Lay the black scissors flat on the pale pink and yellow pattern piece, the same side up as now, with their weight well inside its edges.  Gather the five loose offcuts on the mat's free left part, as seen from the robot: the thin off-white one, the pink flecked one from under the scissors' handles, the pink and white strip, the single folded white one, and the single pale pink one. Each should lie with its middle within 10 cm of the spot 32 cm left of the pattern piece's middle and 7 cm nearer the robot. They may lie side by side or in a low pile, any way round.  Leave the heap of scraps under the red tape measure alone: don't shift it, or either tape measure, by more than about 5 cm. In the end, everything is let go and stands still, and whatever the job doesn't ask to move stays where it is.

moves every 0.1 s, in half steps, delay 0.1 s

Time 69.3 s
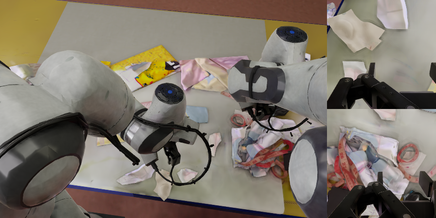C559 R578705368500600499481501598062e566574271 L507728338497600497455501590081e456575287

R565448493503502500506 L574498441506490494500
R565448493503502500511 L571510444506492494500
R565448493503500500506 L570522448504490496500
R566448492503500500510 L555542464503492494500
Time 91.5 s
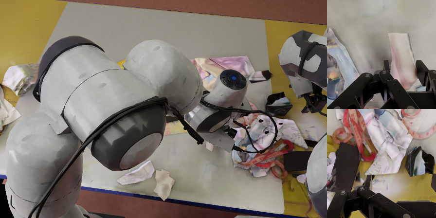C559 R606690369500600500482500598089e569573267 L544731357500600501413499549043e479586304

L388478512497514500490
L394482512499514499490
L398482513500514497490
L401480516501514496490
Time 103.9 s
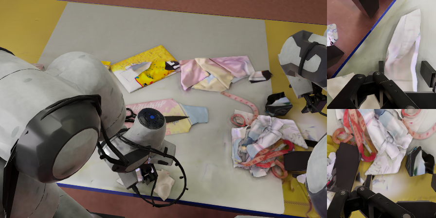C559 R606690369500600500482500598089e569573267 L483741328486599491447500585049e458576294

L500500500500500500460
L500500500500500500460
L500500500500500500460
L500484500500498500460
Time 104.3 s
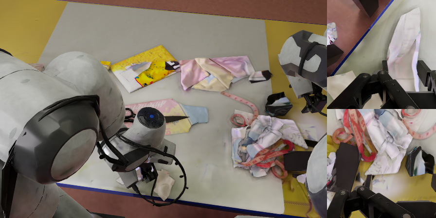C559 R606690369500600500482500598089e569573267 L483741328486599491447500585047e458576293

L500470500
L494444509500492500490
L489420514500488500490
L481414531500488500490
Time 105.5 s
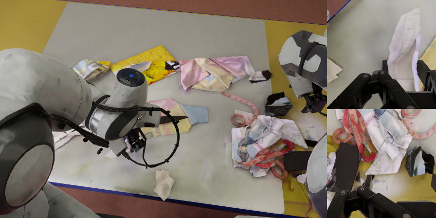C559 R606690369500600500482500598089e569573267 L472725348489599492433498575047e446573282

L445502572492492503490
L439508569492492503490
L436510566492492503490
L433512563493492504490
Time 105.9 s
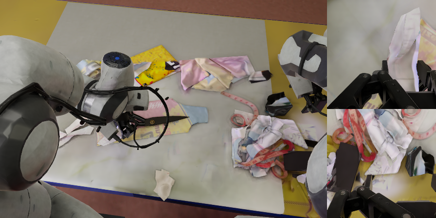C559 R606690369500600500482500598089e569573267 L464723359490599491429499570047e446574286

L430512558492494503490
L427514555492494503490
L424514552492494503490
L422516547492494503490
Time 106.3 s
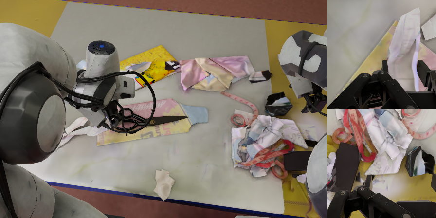C559 R606690369500600500482500598089e569573267 L453723367490599491425498566047e446575292

L422518544492494503490
L420520539492494503490
L420522537492492500490
L420522534492492500490
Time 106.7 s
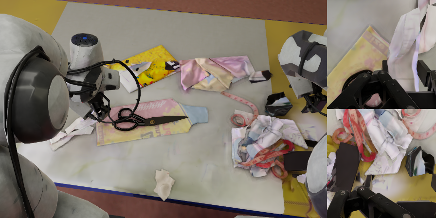C559 R606690369500600500482500598089e569573267 L441723374489599490421498562047e445576297

L421524535493492499490
L424524535493492499490
L426524537491492497490
L426528537491492497490
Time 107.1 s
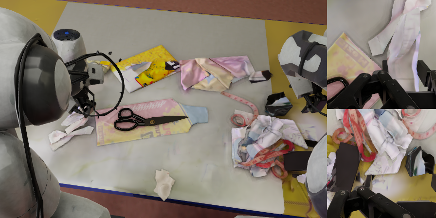C559 R606690369500600500482500598089e569573267 L426725379489599489418497557047e444578303

L431532534493492496490
L451530525493496496490
L468540519493498496490
L482546516494498497490
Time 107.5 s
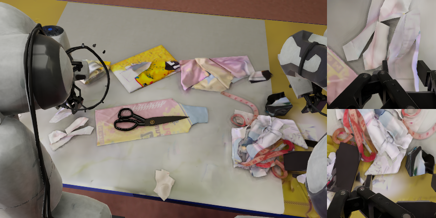C559 R606690369500600500482500598089e569573267 L416727383489599488416498554047e443580309

L488550516494498497490
L495544514
L500542514
L504540513
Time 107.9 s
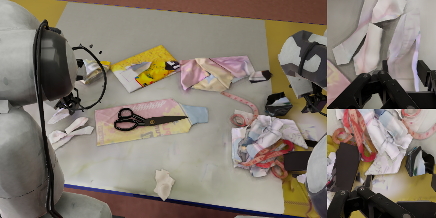C559 R606690369500600500482500598089e569573267 L413731384489598485415498552047e444583314

L507538510
L509538508
L511536508
L511536508
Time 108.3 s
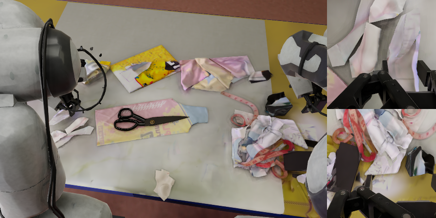C559 R606690369500600500482500598089e569573267 L412734384489598485415498552047e444584316

L511536508
L511532508
L511526508
L511522508500502494514
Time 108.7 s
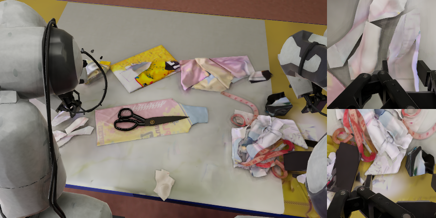C559 R606690369500600500482500598089e569573267 L412736384489598485415498552047e444585318

L511518508500502494514
L510518507500502494514
L510518507499502496511
L509516506
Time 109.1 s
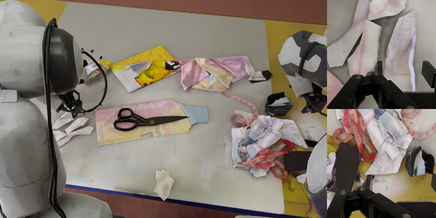C559 R606690369500600500482500598089e569573267 L413736384490598486415499552061e444585319

L506514506
L501508504
hold
hold
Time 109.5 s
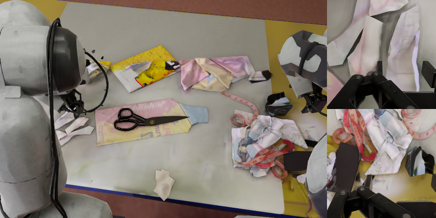C559 R606690369500600500482500598089e569573267 L414739385490598485415500553061e445587321

L499496499
L500496497
L503496497
L503496497
L503496497
L503496497
L503496497
L503496497
L503480497
L503464497501498499500
L513440493503494497500
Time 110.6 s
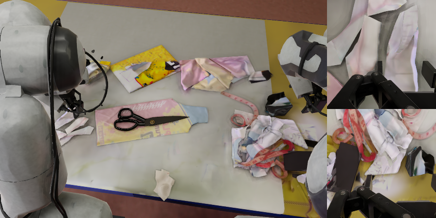C559 R606690369500600500482500598089e569573267 L413739386490598485415500553061e444587321

L524418487503490497500
L546418472503486497528
L566426461503482500528
L583448449501484501528
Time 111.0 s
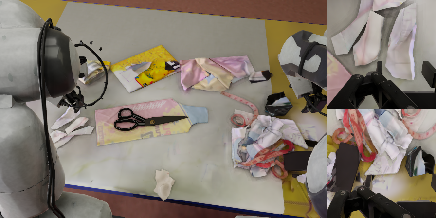C559 R606690369500600500482500598089e569573267 L417730387493599487413500549068e444583315

L591468443501486501515
L592480445501486501500
L590486448500488503500
L588486452503488503500
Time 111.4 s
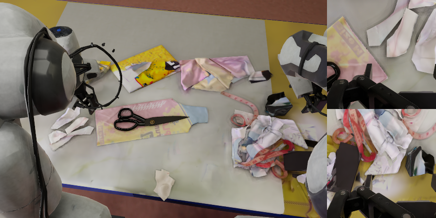C559 R606690369500600500482500598089e569573267 L432726380496599488410501543089e445579305

L587484456504488504500
L586484458506488503500
L586484458506488503500
L586484458506488503500
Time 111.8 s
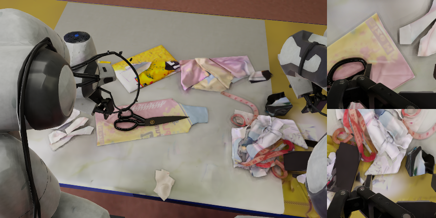C559 R606690369500600500482500598089e569573267 L443726376496599488408501538089e447577301

L586484458506488503500
L586486455506488503500
L584486453507488501500
L584488451507488501500
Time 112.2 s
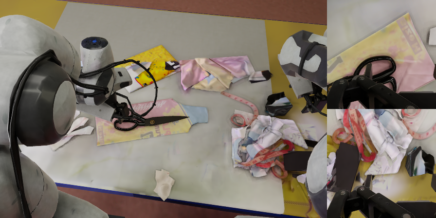C559 R606690369500600500482500598089e569573267 L458725370496599489406500533089e448576296

L583488449507486501500
L581490445507486501500
L581490442508486500500
L580492441507486498500
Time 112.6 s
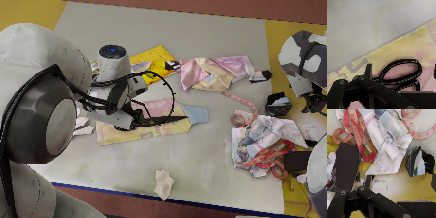C559 R606690369500600500482500598089e569573267 L470725363496600491404499529089e450575292

L578492436507484498500
L577494432507484498500
L574494429507482498500
L569496425507482498500
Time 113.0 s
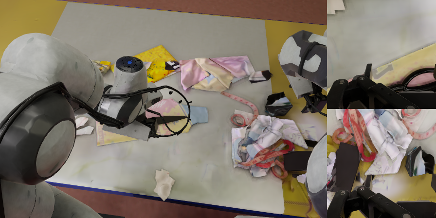C559 R606690369500600500482500598089e569573267 L481726355497600493403498523089e451574289

L565498421507482496500
L559500418507484496500
L554500416508484497500
L552500414507484498500
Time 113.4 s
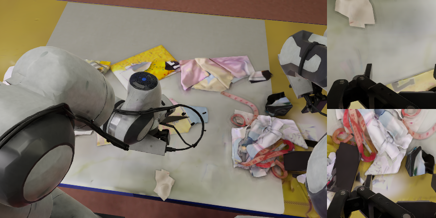C559 R606690369500600500482500598089e569573267 L491728344498600495401499517089e452574285

L551500413507484498500
L551502413506484497500
L550502414507486496500
L545512419508486497500
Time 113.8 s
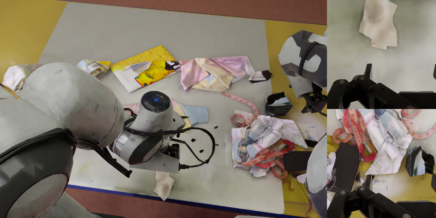C559 R606690369500600500482500598089e569573267 L498730333499600497401499511089e453574282

L541520426507486498500
L529518444504488499500
L519530463501492499500
L512538479501494499500
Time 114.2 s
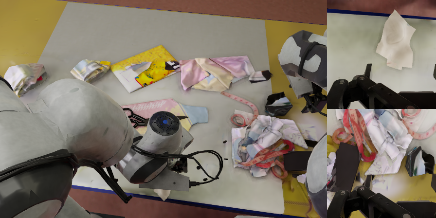C559 R606690369500600500482500598089e569573267 L503732324500600500400500507089e456574281

L510548484
L508542486
L505542489
L507536493
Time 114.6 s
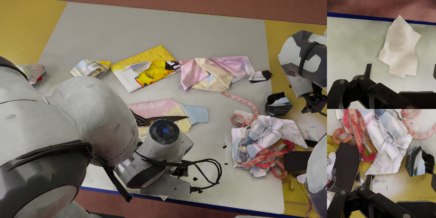C559 R606690369500600500482500598089e569573267 L503736322500600501400500506089e459575285

L508532497
L508530500
L507528501
L507530501
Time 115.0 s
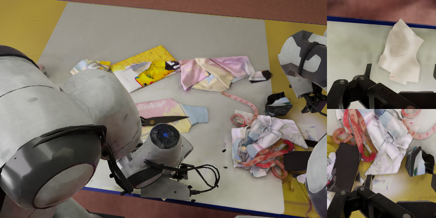C559 R606690369500600500482500598089e569573267 L503739321500600501400500506089e462576290

L508530500
L511526497
L511520494
L513516493
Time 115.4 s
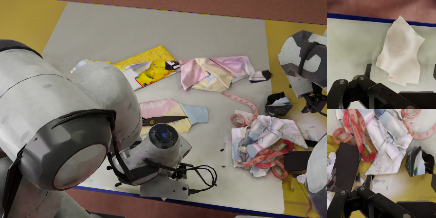C559 R606690369500600500482500598089e569573267 L503742322500600501400500505089e463577294

L511512494
L511510494
L510508496
L510508496
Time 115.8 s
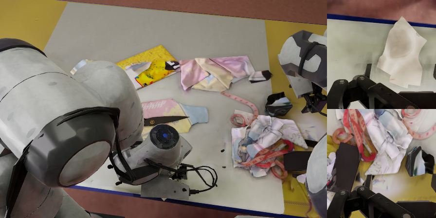C559 R606690369500600500482500598089e569573267 L503742322500600501400500505089e464578295

L506508497
L503506500
hold
hold
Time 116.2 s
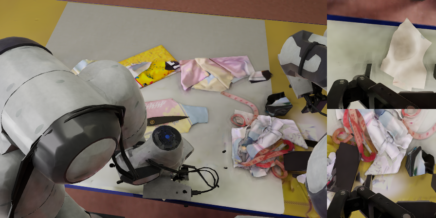C559 R606690369500600500482500598089e569573267 L504744321500600500400500504089e466578296

hold
L500496500
L499496499
L499496499
L499496499
L499496499
L499496499
L499496499
L499496499500500500460
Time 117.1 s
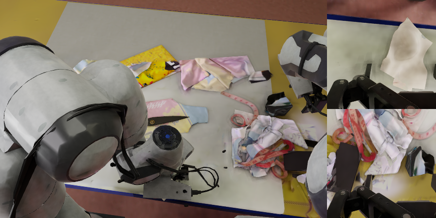C559 R606690369500600500482500598089e569573267 L504744322500600500400500504089e466578296

L499498499500500500460
L499498499500500500460
L499494499500500500460e490496493
L496502496499498501460
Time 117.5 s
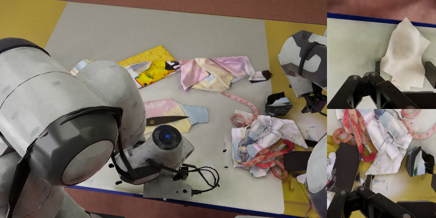C559 R606690369500600500482500598089e569573267 L505742322500600501400500505067e465578295

L494502497499498501460
L492502500499498501460
L492502500
L492502500
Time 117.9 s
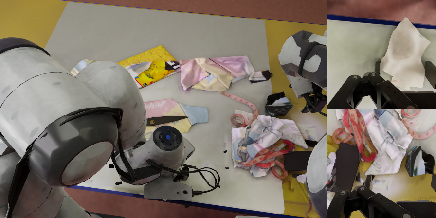C559 R606690369500600500482500598089e569573267 L505742321501600501400501505067e465578295

L492502500
L492502500
L492502500
L494502500
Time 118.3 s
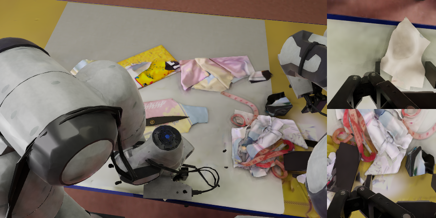C559 R606690369500600500482500598089e569573267 L505742321500600500400500504067e465578296

hold
hold
hold
L500484500
L500468500
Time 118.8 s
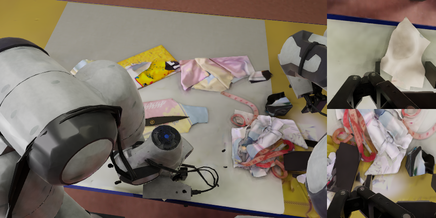C559 R606690369500600500482500598089e569573267 L504743321500600500400500504067e464578294

L496440510
L486414523
L471406544506502500490
L460408561507502498490
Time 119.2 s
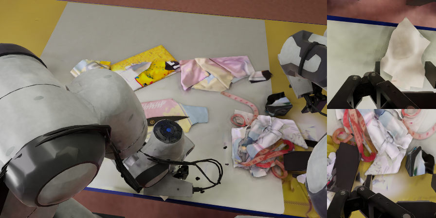C559 R606690369500600500482500598089e569573267 L504737322499600497400499504067e460576287

L450428572506500497490
L443450576
L442466577
L443474579
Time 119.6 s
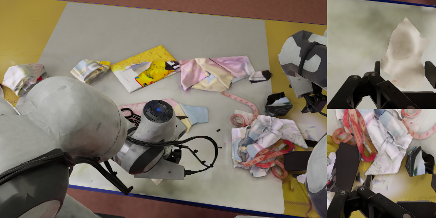C559 R606690369500600500482500598089e569573267 L496728333499600499400499504067e453573278

L446476582
L449474584
L449476584
L445478583
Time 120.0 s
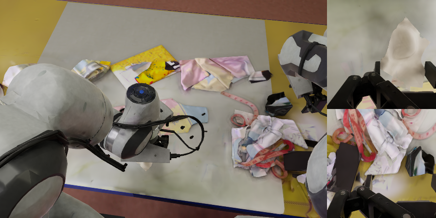C559 R606690369500600500482500598089e569573267 L487726344500600499400500503067e451573280

L439482577
L435488576
L430492572
L428496569
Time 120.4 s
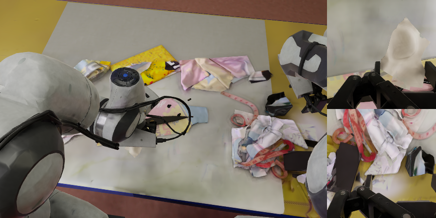C559 R606690369500600500482500598089e569573267 L479724353500600500400500503067e449573281

L425502566
L423506565
L420510562
L418512559
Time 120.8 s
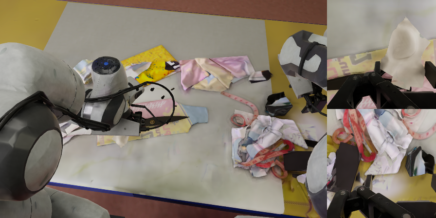C559 R606690369500600500482500598089e569573267 L467723361500600501400500503067e447573283

L415512557
L413512555
L410514552
L409514551
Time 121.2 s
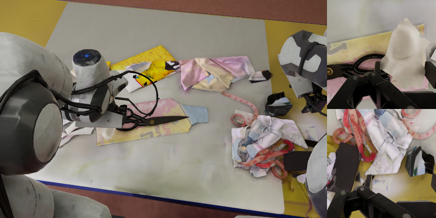C559 R606690369500600500482500598089e569573267 L455723367501600500400501503067e445574288

L407516550
L406516548
L405518547
L405518547
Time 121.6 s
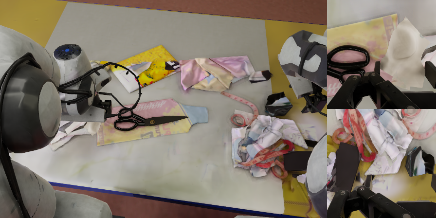C559 R606690369500600500482500598089e569573267 L441724372500600500400500503067e444575293

L406518545
L407518547
L407518547
L407520547
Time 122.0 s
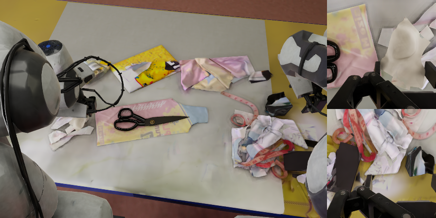C559 R606690369500600500482500598089e569573267 L427725377500600500400500504067e442576298

L406522545
L410524544
L434522536
L448532533
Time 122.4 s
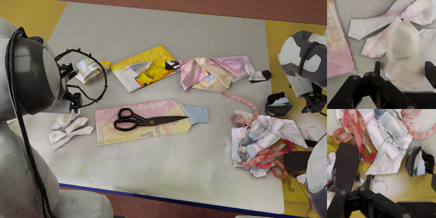C559 R606690369500600500482500598089e569573267 L414727381500600500400500504067e440578304

L461538529
L466542526
L472536523
L481534523
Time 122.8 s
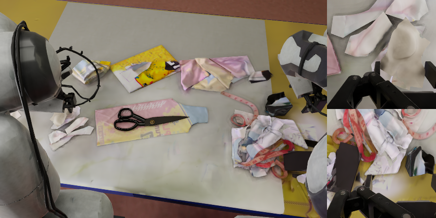C559 R606690369500600500482500598089e569573267 L409731383500600499400500504067e439581310

L489532523
L493532521
L493532521
L492530520
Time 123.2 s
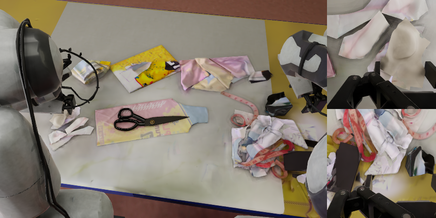C559 R606690369500600500482500598089e569573267 L408734383500600498400500504067e438583314

L492530520
L492530520
L492524520
L492520520
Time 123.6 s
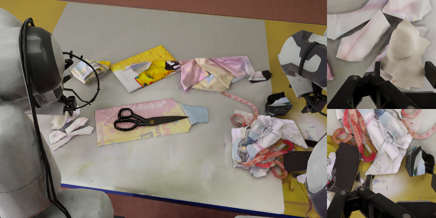C559 R606690369500600500482500598089e569573267 L408737383500600498400500504067e438584315

L492514520506502500514
L492512520506502500514e490510516
L492510517504502501514
L490510516504500501511
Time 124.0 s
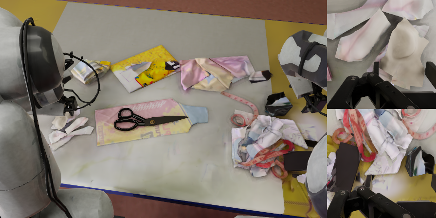C559 R606690369500600500482500598089e569573267 L408737384501600499400501504081e437584317

L492510514
L496508510
L499506507
L500502503
